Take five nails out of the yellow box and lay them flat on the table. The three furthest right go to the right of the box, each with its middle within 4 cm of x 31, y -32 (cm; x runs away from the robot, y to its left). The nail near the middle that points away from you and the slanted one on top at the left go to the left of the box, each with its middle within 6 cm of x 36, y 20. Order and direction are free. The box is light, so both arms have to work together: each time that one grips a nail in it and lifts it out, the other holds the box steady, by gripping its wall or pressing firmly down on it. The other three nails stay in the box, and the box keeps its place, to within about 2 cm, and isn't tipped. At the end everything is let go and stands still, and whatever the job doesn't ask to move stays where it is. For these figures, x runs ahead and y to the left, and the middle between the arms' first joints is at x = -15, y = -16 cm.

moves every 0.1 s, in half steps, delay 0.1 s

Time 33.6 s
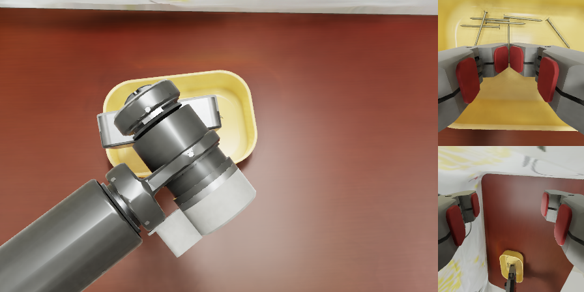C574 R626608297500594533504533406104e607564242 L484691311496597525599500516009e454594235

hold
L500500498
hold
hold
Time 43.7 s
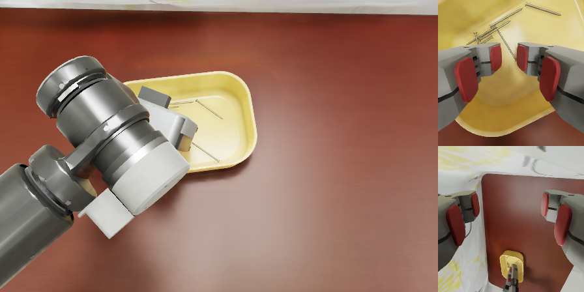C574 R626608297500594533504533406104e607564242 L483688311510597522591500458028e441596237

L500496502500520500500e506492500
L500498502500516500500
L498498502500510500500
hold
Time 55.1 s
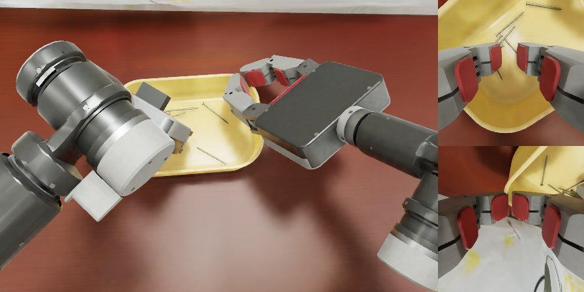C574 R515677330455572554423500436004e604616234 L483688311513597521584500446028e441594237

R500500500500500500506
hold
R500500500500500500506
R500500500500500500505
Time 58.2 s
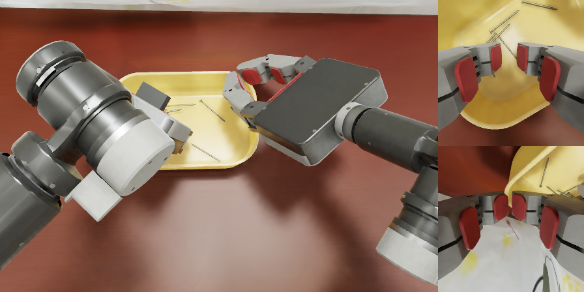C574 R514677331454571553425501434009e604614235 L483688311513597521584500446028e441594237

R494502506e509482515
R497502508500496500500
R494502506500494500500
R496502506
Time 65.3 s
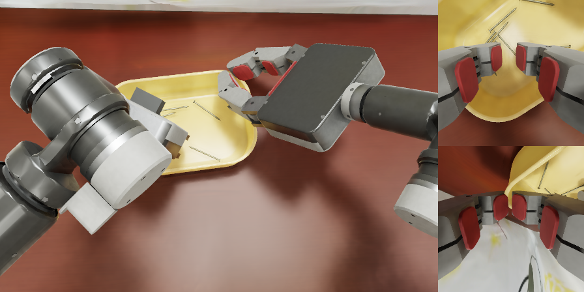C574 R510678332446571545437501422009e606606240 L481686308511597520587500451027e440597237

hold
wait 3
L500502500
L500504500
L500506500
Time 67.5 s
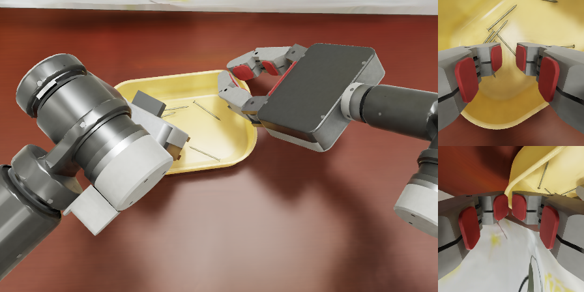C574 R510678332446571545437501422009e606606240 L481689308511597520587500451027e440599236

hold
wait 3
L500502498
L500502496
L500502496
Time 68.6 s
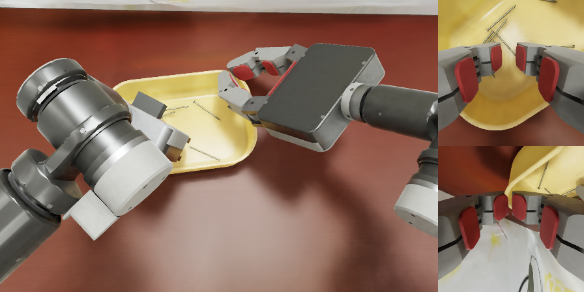C574 R510678332446571545437501422009e606606240 L481689308511597521587500450027e439600236

hold
L500500498
L502500496
L502502496
L500502496
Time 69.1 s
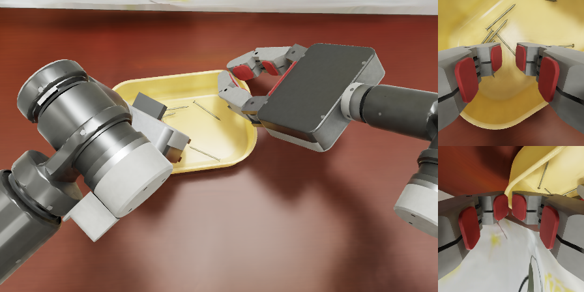C574 R510678332446571545437501422009e606606240 L482689308511597520587500450027e439600236

hold
hold
hold
hold
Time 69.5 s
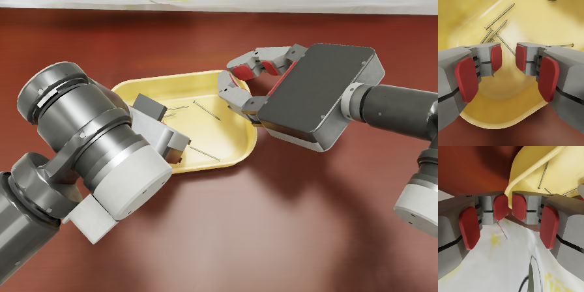C574 R510678332446571545437501422009e606606240 L482689308511597521587500450027e439600236

L500500498
L502500496
L502500496
L500500496
hold
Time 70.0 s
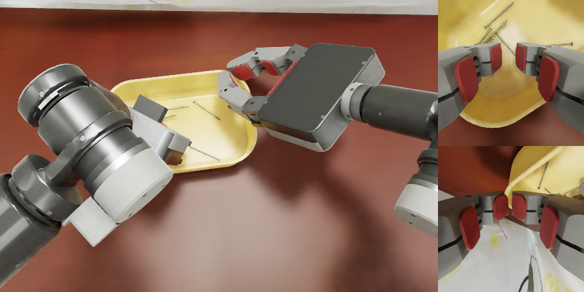C574 R510678332446571545437501422009e606606240 L482689307511597520587500450027e439601236

hold
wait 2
L500500498
L502500496
L502500496
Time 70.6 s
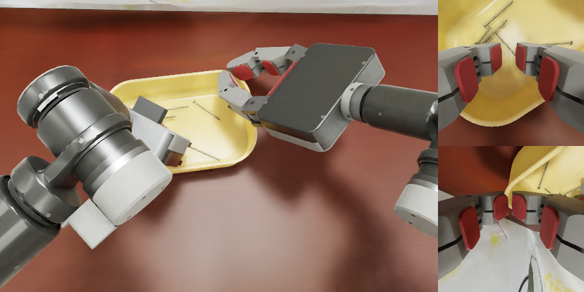C574 R510678332446571545437501422009e606606240 L482689306511597520587500450027e439601236

L500502496
hold
hold
hold
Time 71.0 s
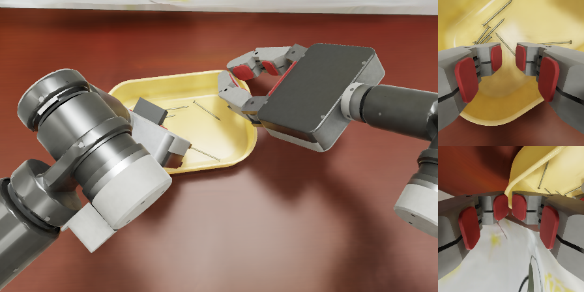C574 R510678332446571545437501422009e606606240 L482689306511597521587500450027e438602235

hold
L502490500500500500490
L502480500500500500490
L504486500500494500500
L502494500500486500500
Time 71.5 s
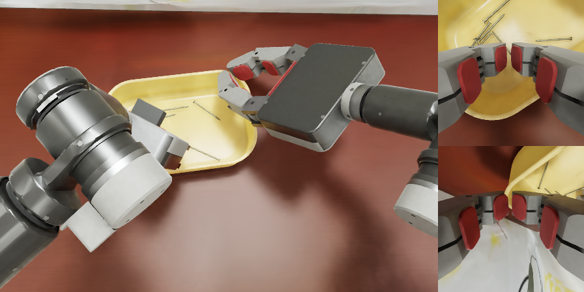C574 R510678332446571545437501422009e606606240 L481688305510598519587500451017e439601236

L502498500500482500500
L504498500498480500500
L504498500498478500500
L504498502498478500500
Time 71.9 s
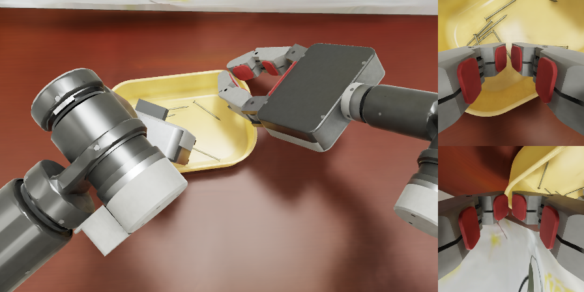C574 R510678332446571545437501422009e606606240 L482687305508598520594500465017e441601236

L504500502498478500500
L504500500500478500500
L504498500500478500500
L502498502498478500500
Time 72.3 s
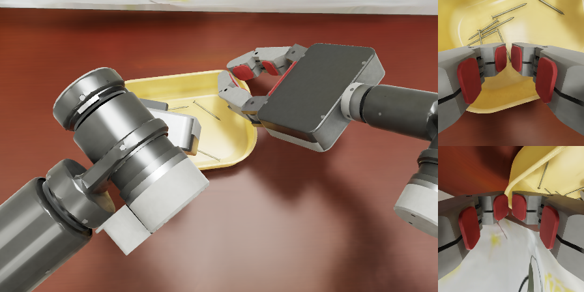C574 R510678332446571545437501422009e606606240 L482687305504598520598500482017e445599235

L504500502498478500500
L504498502500478500500
L504498500500478500500e510482503
L504500500498478500500e512474503
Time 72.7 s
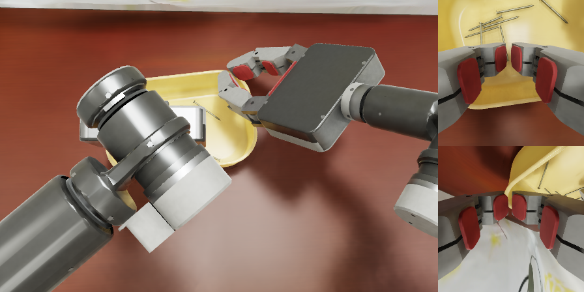C574 R510678332446571545437501422009e606606240 L483688305500598519600500499017e450596235

L502498502498480500500
L502498502500478500500
L504500500500480500500
L504500500498484500500
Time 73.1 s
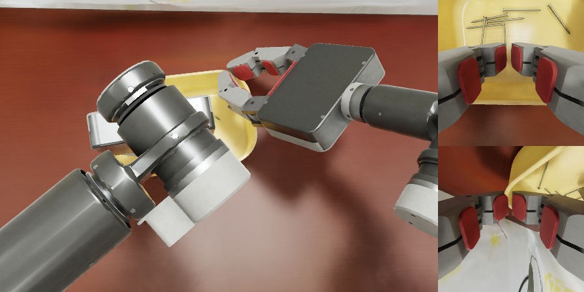C574 R510678332446571545437501422009e606606240 L483688305497598518599500516017e454591236

L502504502498492500500
L504506502
L502504500e492508503
Le488510503
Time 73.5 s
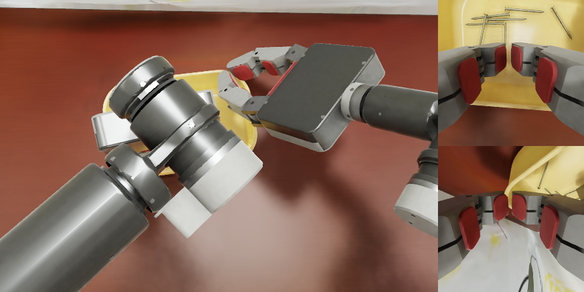C574 R510678332446571545437501422009e606606240 L484689305496599516598500521017e458587235

Le490510503
Le492510501
Le492510501
Le492510501
Le492510503
Le492510503
Le492510501
L498500500e488516503
L496502500502502500500e482520503
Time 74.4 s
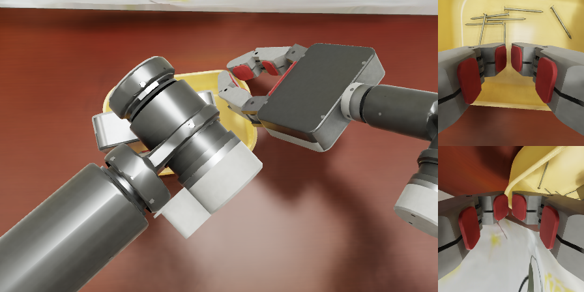C574 R510678332446571545437501422009e606606240 L484689305496598517598500521017e457587235

L496502500e480522503
L494504500
L496502498500502500500
L494500498500504500500
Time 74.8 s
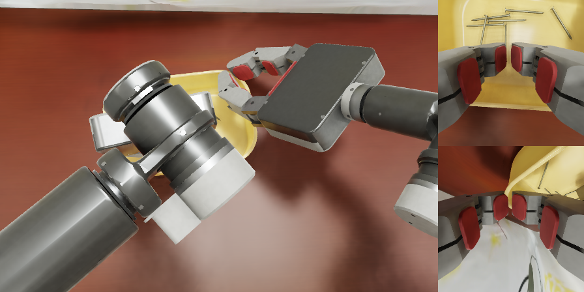C574 R510678332446571545437501422009e606606240 L483689305497598518598500520017e454590236

L494502500
L496502500500502500500
hold
hold
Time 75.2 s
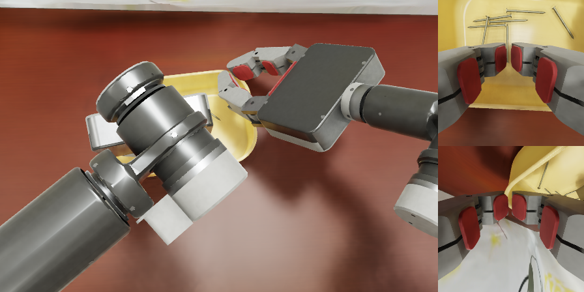C574 R510678332446571545437501422009e606606240 L482689305497598518598500519017e453591236

hold
hold
L498502500
L496502500
L496502500
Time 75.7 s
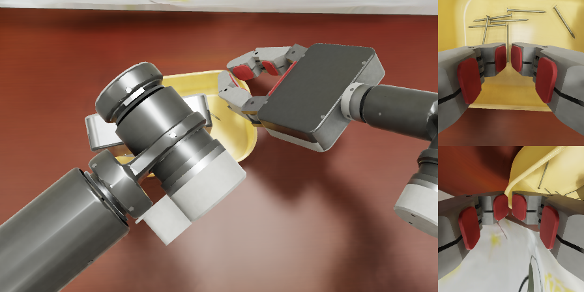C574 R510678332446571545437501422009e606606240 L482689305497598518598500519017e452592236

hold
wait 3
L500502500
L500504500
hold
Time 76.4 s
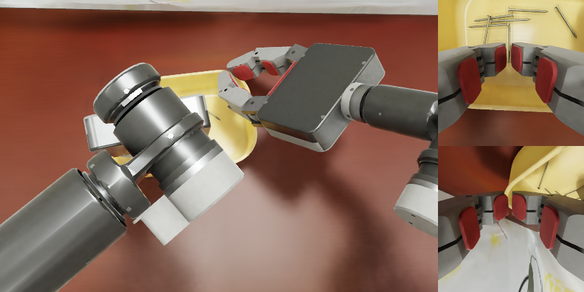C574 R510678332446571545437501422009e606606240 L482690305497598518598500518017e452592236

L500504500
L498504500
L500504500
hold
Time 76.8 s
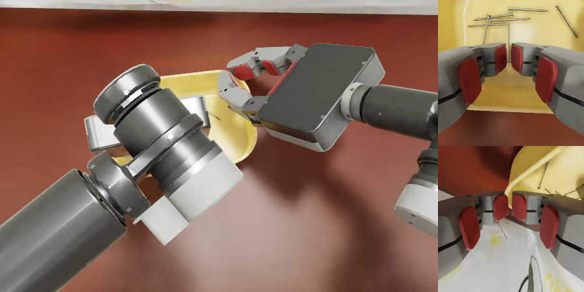C574 R510678332446571545437501422009e606606240 L482690305497598518598500518017e452593236

hold
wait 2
L500500500500500500483
L500502500500500500483
hold
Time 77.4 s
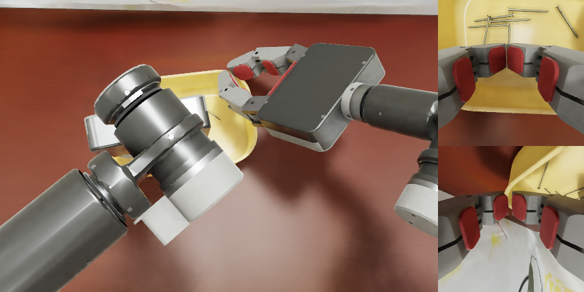C574 R510678332446571545437501422009e606606240 L482691305497598518598500518002e452593236

hold
L500502500
hold
hold
L500502500
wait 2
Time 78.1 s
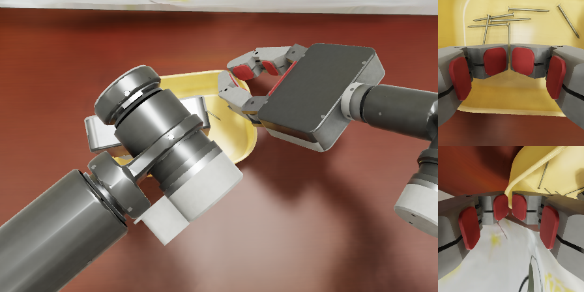C574 R510678332446571545437501422009e606606240 L481691305497598518598500518000e452593236

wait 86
L500496500
L500490500
L500486500
L500486500
L500492502
hold
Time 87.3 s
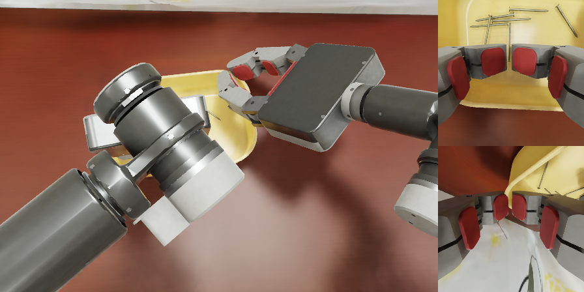C574 R510678332446571545437501422009e606606240 L481689305496598518598500518000e452592236

hold
hold
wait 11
L500500500500502500517
L500500500500500500517
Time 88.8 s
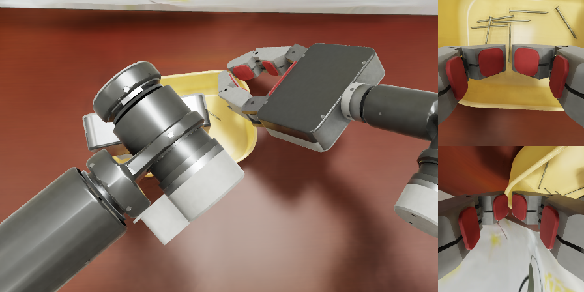C574 R510678332446571545437501422009e606606240 L481689305496598518598500518005e452592236

L498500498500500500507
hold
hold
hold
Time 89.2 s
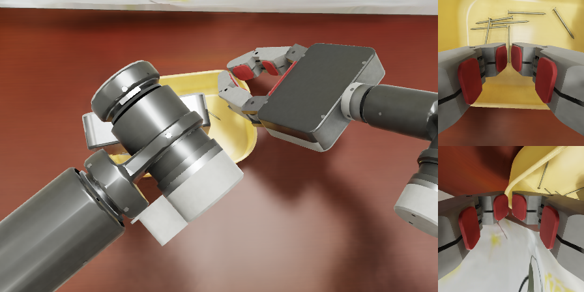C574 R510678332446571545437501422009e606606240 L482688305497598518598500517017e451592236

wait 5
L500502500
L500504500
L500504500
L500504500
L500504500
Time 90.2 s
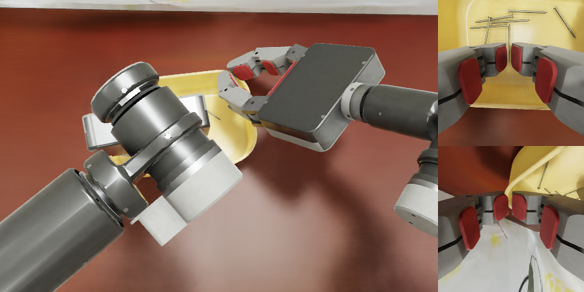C574 R510678332446571545437501422009e606606240 L481689305497598518598500517017e451592236

L500504500
hold
hold
hold
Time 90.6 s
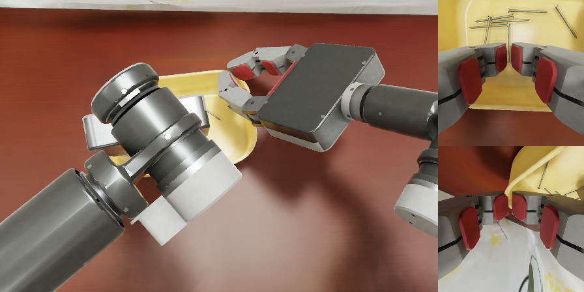C574 R510678332446571545437501422009e606606240 L481690305497598518598500518017e451593236

hold
L500502500
L500502500
L500504500
L500504500
L500504500
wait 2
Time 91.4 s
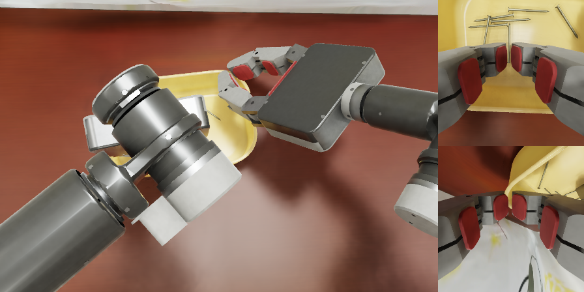C574 R510678332446571545437501422009e606606240 L481690305497598518598500518017e451593236

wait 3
L500502500500500500490
L500502500500500500490
L500502500500500500507
hold
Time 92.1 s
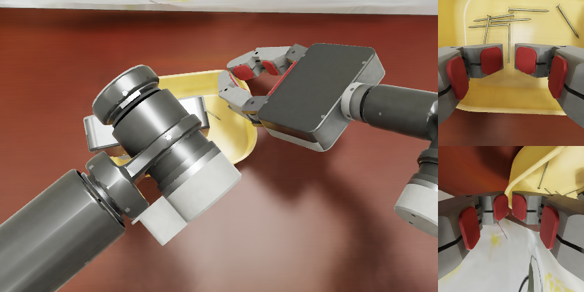C574 R510678332446571545437501422009e606606240 L481691305497598518598500518005e451593236

hold
L500502500500500500506
hold
hold
